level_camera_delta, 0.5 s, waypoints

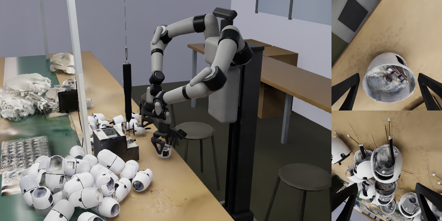R -121 754 1930, -39 84 37, 13 45 -88, 89. L -7 812 1700, 0 100 -1, -48 -1 -87, 89. Camera 857, 0 34 94, 100 0 0

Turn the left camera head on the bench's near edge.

R496524510500500500501 L500500500501502500474
